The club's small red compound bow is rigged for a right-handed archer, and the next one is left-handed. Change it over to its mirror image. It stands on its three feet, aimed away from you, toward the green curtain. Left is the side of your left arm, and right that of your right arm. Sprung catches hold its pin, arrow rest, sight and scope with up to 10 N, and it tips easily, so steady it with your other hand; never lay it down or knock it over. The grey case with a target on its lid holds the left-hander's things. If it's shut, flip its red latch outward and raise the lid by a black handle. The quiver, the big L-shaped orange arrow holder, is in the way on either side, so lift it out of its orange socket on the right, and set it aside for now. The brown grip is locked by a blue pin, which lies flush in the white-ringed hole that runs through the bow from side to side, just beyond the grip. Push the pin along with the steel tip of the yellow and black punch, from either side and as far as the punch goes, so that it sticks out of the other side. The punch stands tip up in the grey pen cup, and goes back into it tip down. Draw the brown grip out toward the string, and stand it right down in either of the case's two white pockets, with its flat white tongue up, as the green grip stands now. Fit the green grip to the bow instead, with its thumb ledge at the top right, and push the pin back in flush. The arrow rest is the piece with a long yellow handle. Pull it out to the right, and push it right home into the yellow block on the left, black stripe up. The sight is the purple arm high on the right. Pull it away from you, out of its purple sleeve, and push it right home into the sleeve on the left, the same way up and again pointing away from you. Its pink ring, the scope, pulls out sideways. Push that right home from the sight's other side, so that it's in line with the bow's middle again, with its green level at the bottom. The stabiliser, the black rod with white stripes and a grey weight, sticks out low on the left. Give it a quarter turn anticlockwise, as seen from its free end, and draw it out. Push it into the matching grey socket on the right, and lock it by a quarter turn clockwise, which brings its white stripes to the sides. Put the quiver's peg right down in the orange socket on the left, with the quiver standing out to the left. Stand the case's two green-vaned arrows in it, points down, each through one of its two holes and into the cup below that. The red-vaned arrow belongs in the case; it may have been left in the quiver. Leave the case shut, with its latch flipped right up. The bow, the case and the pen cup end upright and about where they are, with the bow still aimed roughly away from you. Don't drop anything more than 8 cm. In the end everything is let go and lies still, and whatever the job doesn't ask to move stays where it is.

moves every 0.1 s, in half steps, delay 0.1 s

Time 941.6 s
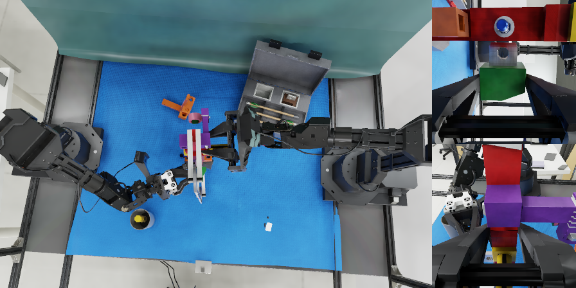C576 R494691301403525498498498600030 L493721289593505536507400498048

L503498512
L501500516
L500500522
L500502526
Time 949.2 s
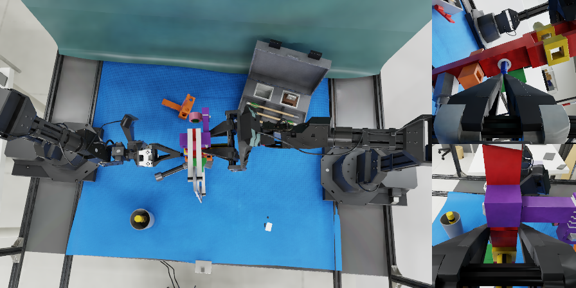C576 R494691301403525499498498600030 L479720303600501504503407463000

L516500495
L518500497
L520500499
L522502498
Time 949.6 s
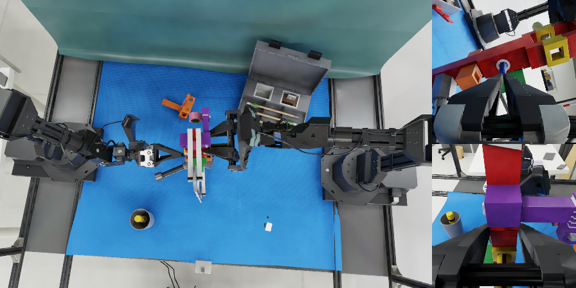C576 R494691301403525499498498600030 L480719303600501504502407464000

L518502497
L518502499
L522502498
L520502499
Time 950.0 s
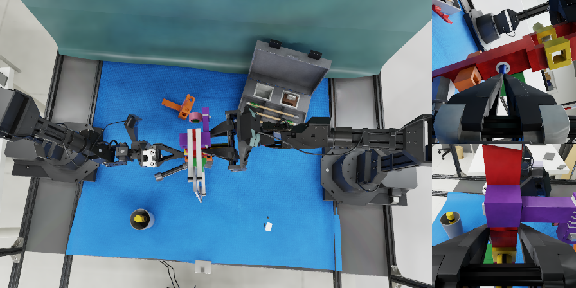C576 R494691301403525499498498600030 L482719303600501504502407464000

L520502499
L522502498
L518502499
L520502499
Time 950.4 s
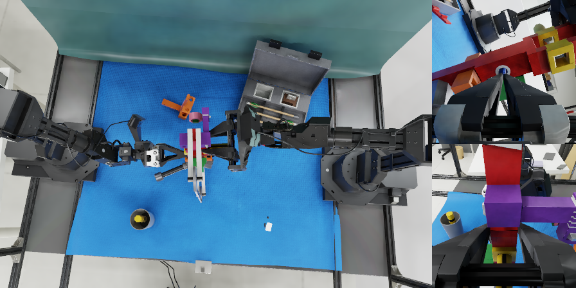C576 R494691301403525499498498600030 L484719303600501504502407463000

L522502498
L520502499
L518500501
L520500501
